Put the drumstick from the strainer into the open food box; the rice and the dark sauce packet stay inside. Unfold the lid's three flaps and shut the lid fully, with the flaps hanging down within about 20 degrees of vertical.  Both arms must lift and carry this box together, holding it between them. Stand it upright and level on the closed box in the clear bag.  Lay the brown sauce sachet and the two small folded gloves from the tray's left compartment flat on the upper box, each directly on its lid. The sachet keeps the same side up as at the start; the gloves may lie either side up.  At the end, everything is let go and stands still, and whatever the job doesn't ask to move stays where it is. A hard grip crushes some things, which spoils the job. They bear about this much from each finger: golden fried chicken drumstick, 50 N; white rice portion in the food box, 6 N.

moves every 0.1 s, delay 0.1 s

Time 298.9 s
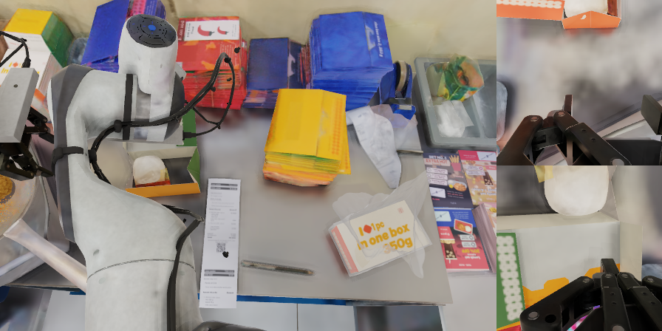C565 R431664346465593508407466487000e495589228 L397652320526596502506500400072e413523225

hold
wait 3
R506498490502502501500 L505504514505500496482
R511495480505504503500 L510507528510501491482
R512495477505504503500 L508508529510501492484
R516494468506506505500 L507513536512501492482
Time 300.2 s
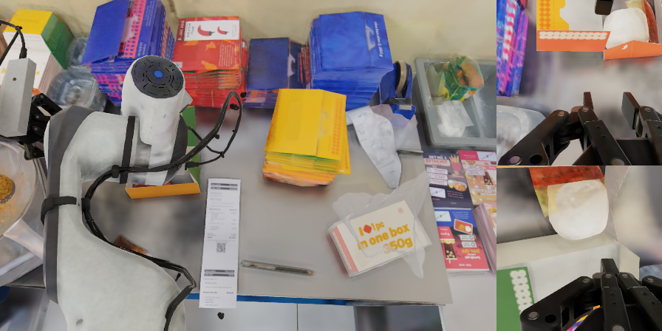C565 R434664336463591521407464490000e493586210 L404655336546586520507519402028e414526239

R517502473508505508500 L508515535511501491482
R516505471509505509500 L508518537513501489483
R514504477508504508500 L505516529511501491484
R516507475508504507500 L501528521506500495500
R516507476509504508500 L499537514503500498500
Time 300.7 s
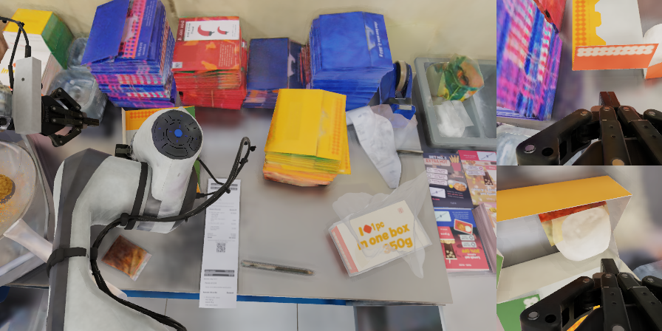C565 R437666327458585531409458491000e494586196 L409660348558575532509533406002e415531251

R515505480508504507500 L499533510
R514502486506503505500 L505533507
R512498493504502503500 L510532506
R509495499503501503500 L516528505
R508494502503501503500 L519526504
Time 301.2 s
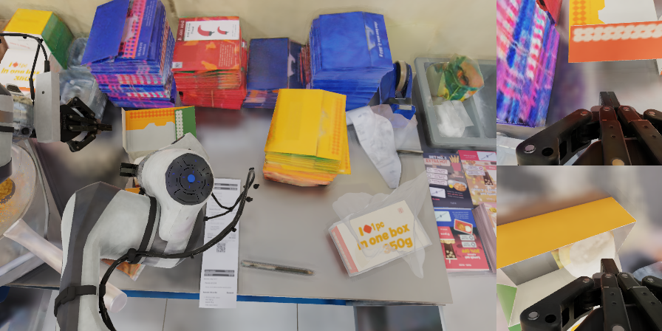C565 R438669321455581537411455492000e496586187 L412672351560573532509535407002e415537261

R508494502503501503500 L521519504
R507494502502501502500 L523512504500498503498
R507495500 L519501504499498503498
R504496499 L514492502499498504498
R502498497 L506484500498497504498
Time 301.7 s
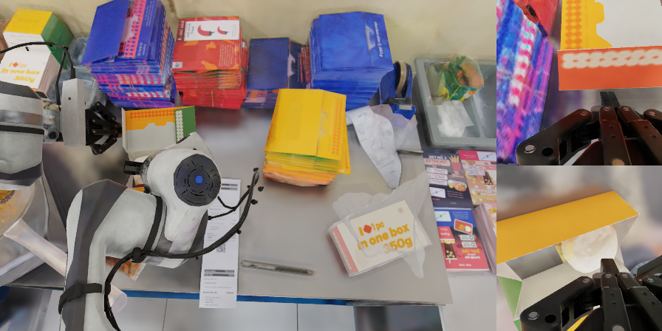C565 R440668322454580539412454492000e496586187 L422678353562572532508535407002e417540265

R500501498 L501476497498496503498
R500502499 L499470493495497503498
R500503501 L498468487493497503498
R500503502 L499469480491498502498
R500502502 L500470475490498502498
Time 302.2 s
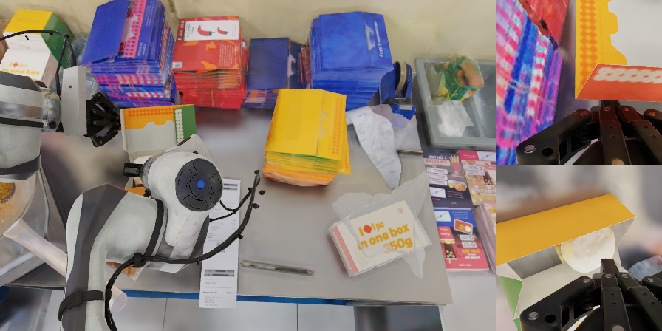C565 R440667320454580539412453492000e497587185 L424671355561573531509533406002e418537261

R499502502 L501474469490499501498
R499501502 L503476466490499501498
L504479465490499501498
R498500501 L505481465490499501498
R498499501 L507483465490499500498
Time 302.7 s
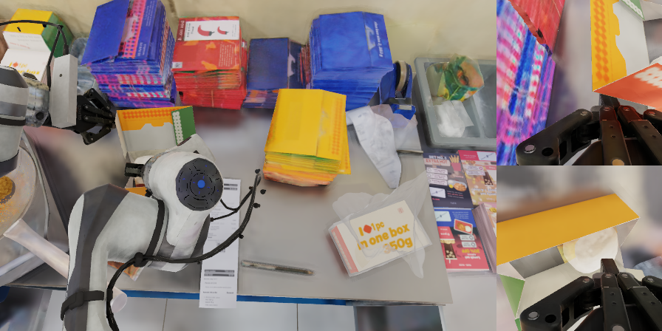C565 R441668321455580539412454491000e496588185 L424664349561575524509524403002e417533255

R498500501 L508485464490499500498
R498500501 L506489470492499501498
R498500501 L503491476494499501498
R498500501 L496493486496499502498
L490495493496499502498
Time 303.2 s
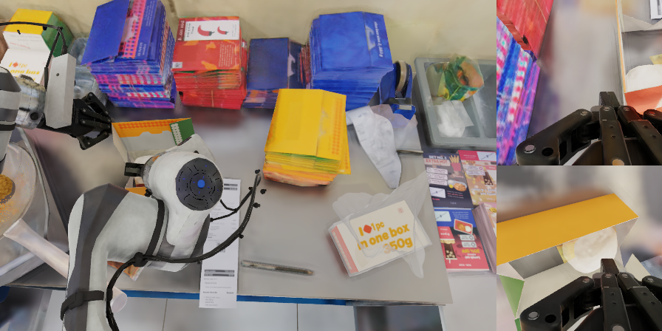C565 R441668321454580539412454492000e496588185 L425661344562576519509517402002e417530250

L480491493496499502498
L472487494497499502498
L467484493497499502498
L467483492497498501498
L470484491497498501498
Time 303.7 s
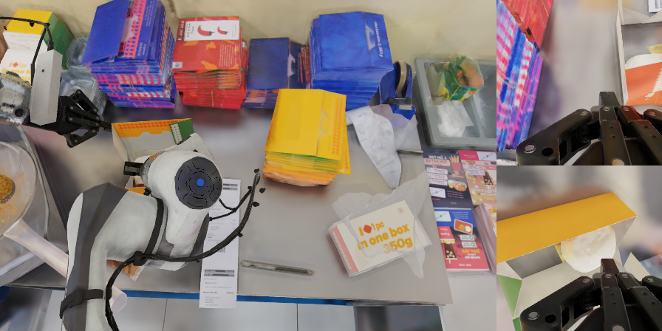C565 R440668321454580539412453492000e496588185 L418658344561577519509517402002e416530250

L479487491497499501498
L483488491497499501498
L486489491497499501498
L487489491497499502498
L487490491497499502498
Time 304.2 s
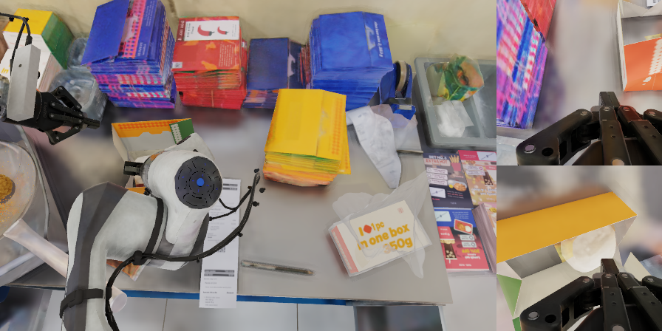C565 R440668321454580539412453492000e496588186 L411655344562576519509517402002e414530249

L487490491497499502498
L487489490497499501498
L487489490497499501498
L489490490497499501498
L492491491497499501498
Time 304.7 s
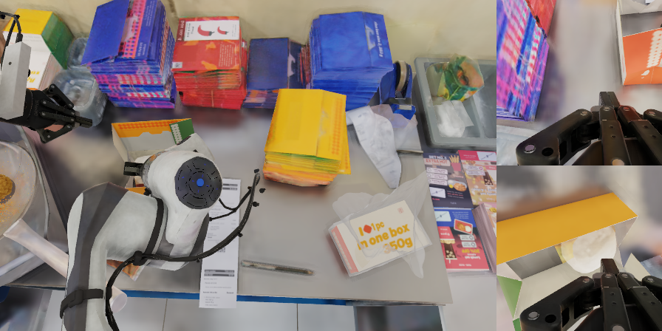C565 R440668321454580539412453492000e496588186 L408654344562576519509517402002e413530249

L494493491497499502498
L496494491497499502498
L496494491497499502498
L496494491497498502498
L497494493498498501498
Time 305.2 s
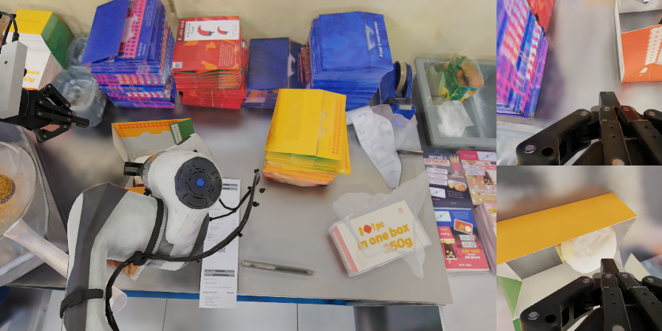C565 R440668321454580539412453492000e496588186 L407653343561577518509516402002e413530249

L499495494
L502498494
L504501495
L504502497
L502502499
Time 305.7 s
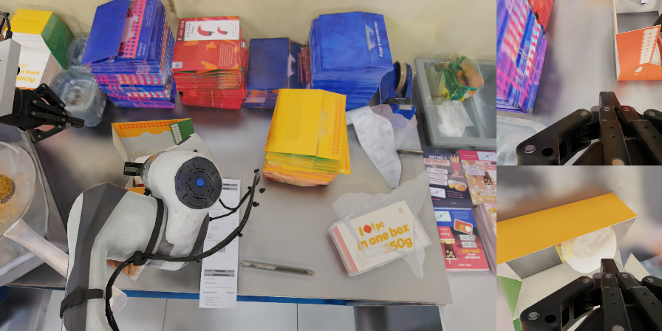C565 R440668321454580539412453492000e496588186 L406652341561577518510514402002e413529246

L500502501
L499501502
L498501502
L498501502
L498501502
L499501502
L499501502
hold
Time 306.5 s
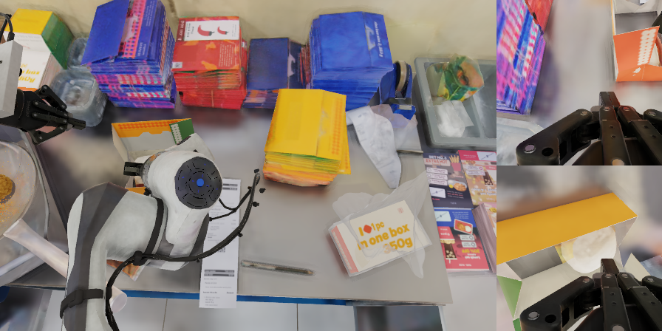C565 R440668321454580539412453492000e496588186 L406652341561578518510514402002e413529246

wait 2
R497501523
R494501547500501500500
R491502569
R490505583
R491508563
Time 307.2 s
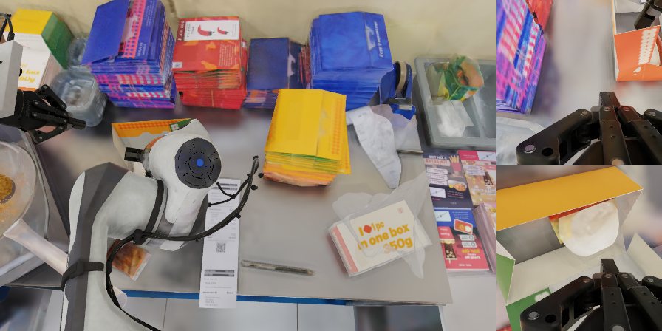C565 R440666332454579540412453493000e494588194 L406652341560578518510514402002e413529246

R493510539
R494510514
R493509499502498498500
R494506495502499498500
R496505497
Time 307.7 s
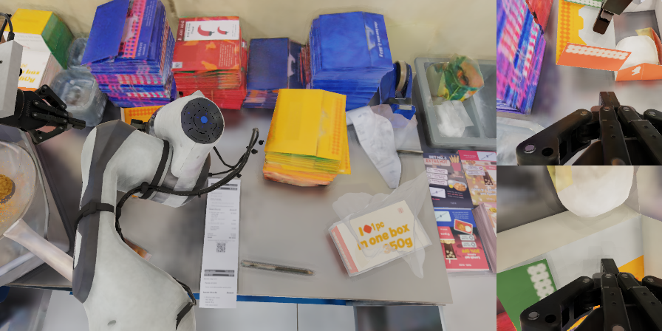C565 R439668345454579539413452494000e492591208 L406652341560578518510514402002e413529246

R499503500
R501500503
R501498504
R500497503
R498498502
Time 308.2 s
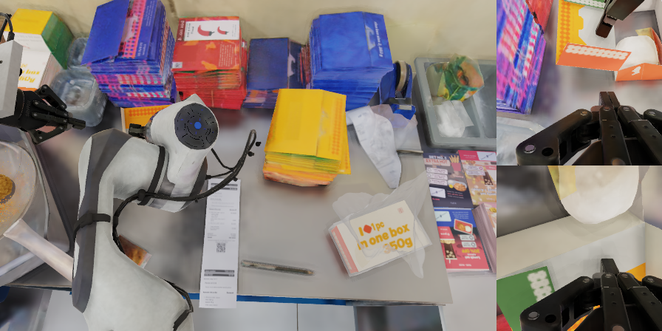C565 R439669344456580540411455492000e492593206 L406652341560578518510514402002e413529246

R498499500
R498499500
hold
hold
hold
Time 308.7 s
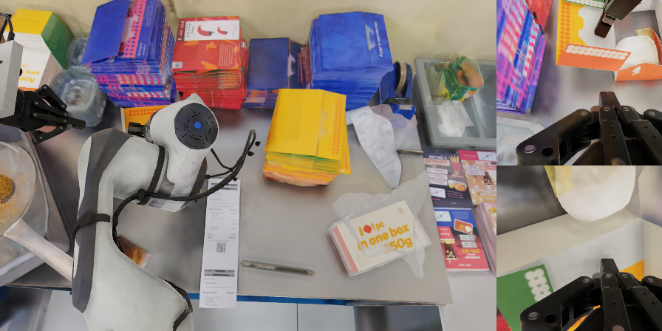C565 R438669345455580540412454493000e492594206 L406652341560578518510514402002e413529246

hold
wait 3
R502491496 L502510512506500501498
R503482492 L505520522512500502498
R504481492 L505521520511501502498
R507477489494498499500 L506530518512501503498
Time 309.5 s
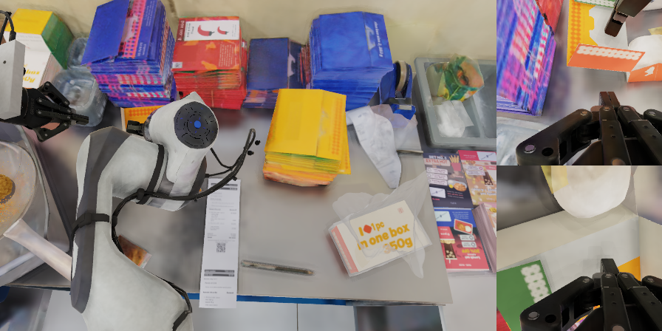C565 R438666345454579541412453492000e492593206 L407654346560576524512521403002e413530248

R510475487488497497500 L505532518513501503498
R514473489481495495500 L503537514511501502498
R516469492475494494500 L502541507506502502498
R515467496472493495500 L505540503502502501498
R512464500471492496500 L509535504
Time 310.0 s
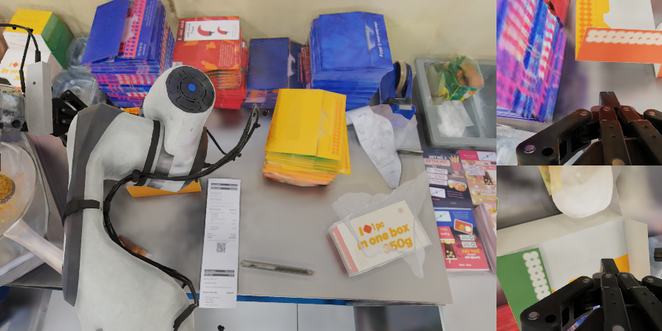C565 R440659342457586527410457495000e493589209 L410667351559574533511533406002e415535257

R509462503471492496500 L514528506
R507461503471492496500 L517524507
R506460504472492495500 L520515507
R505460504472491495500 L523508506
R505459505473491495500 L522499506
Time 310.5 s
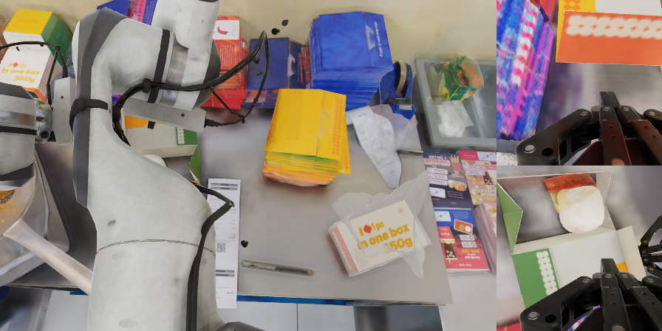C565 R444651341461591490408461502000e498580231 L417678352559574532511533406002e416539264

R506457507474490495500 L520493505
R506461508483493496500 L513484502
R505466509492494498500 L507477501
R503471508499496498500 L503470497499499500498
R500476504502497499500 L501466494497499499498
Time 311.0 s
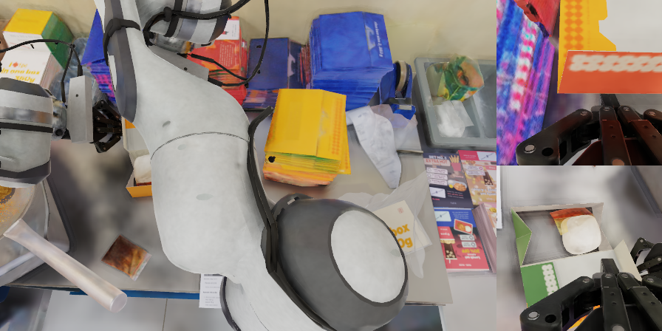C565 R445645342465585462407464506000e509581255 L423677354559574533510534406002e418539264

R500478503503498499500 L502465487494500499498
R502479504503498499500 L502466481493501500498
R503479505 L503469475492501499498
R503481506 L504470471491501499498
R502486505 L506474468491502498498
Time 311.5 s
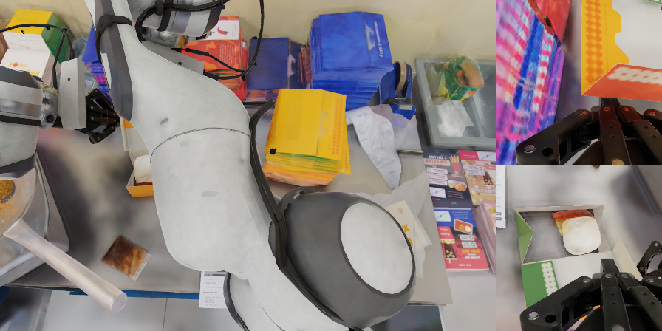C565 R445642341468587463406467503000e511580257 L423669354558576530511529405002e418535259

R501493503 L507476467491502498498
L508479467491502497498
R499504498 L508480466492502498498
R499505498 L509482465492502498498
R499504499 L510483464492502498498
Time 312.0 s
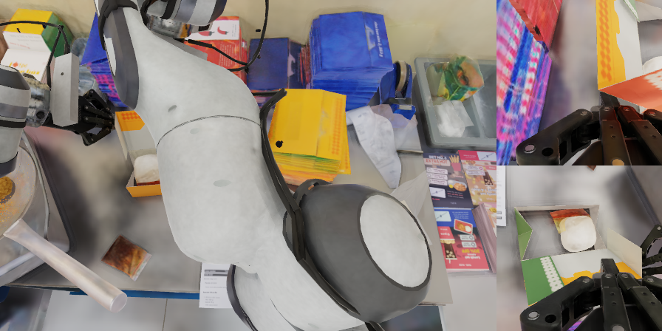C565 R446639343466586463406465504000e512578258 L424664348559577523512521403002e418532253

R500503500 L509485469493501498498
R500502501 L507487475495501499498
R500502501 L499489485497502499498
R500502501 L492490492497502499498
R500502501 L482487492497502499498
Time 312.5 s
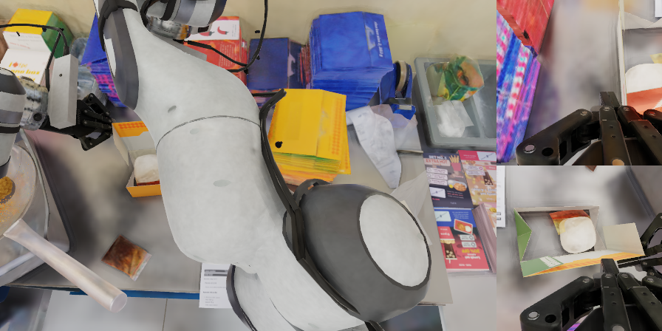C565 R445639342466586462406465504000e512578258 L425661344560578521512516402002e417530249

R500502501 L473483493497502499498
R500502501 L468480492498502499498
R501502501 L468480491498502499498
R501502501 L472481489498502499498
R501502501 L482484489497502499498
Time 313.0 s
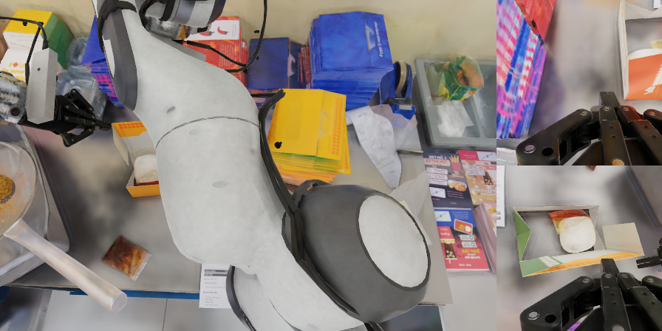C565 R445639342466586463406465503000e512578257 L416658344560578520512516402002e416530249

L486485489497502499498
L488486489497502499498
L488486489497502499498
L487486488498502499498
L487486488
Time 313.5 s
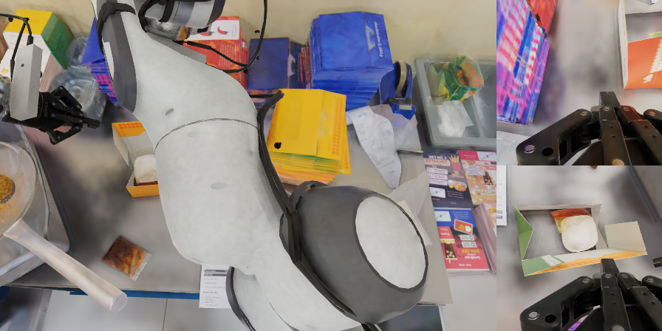C565 R446639343467587463406466503000e512579257 L411656344560578520512516402002e414530249

L488486488498502499498
L489486488497502499498
L491487488497502499498
L493488488498502499498
L495489488498502499498
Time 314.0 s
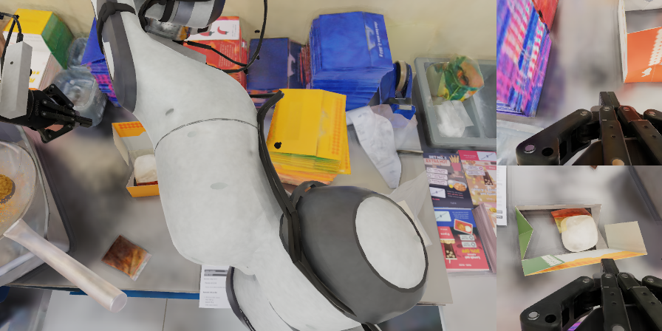C565 R446639343467587463406466503000e512579257 L408655344560578520512516402002e413530248

L497490488497502499498
L498490488497502499498
L498490488498502500498
L497490489498502500498
L498490490
L499493493
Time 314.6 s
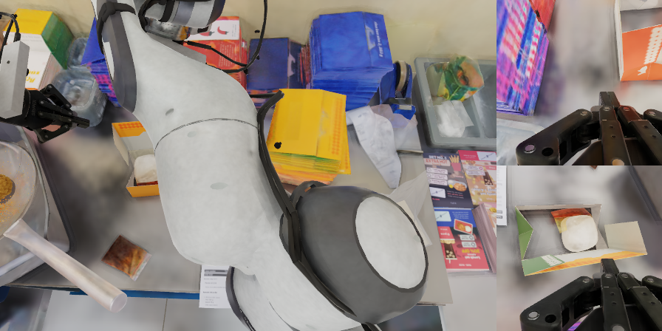C565 R446639343467587463406466503000e512579257 L407653343560578518511515402002e413529248

L500497495
L501501497
L502503497
L502503498
L501502499
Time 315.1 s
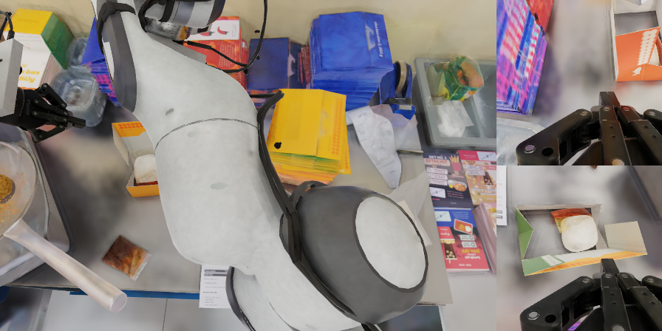C565 R446639343467587463406466503000e512579257 L406651341560578518510514402002e413529246

hold
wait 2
R500505500499500500500
R500510500498500500500
R500516500496500500500
R500520500495501500500
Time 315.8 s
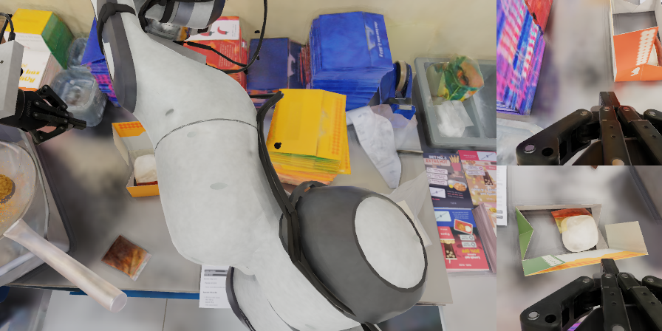C565 R446640342467587463406466503000e512579258 L407652341561578517510514402002e413529246

R501518501496501500500
R501514502
R500509502
R498506501
R499507501
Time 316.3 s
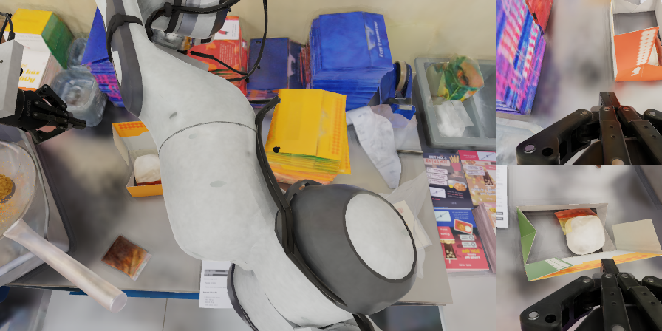C565 R446646342468586460406467505000e512582258 L406652341560578518510514402002e413529246

R499509501
R500510501499499500500
R500512501
R501513500
R501515500499499499500
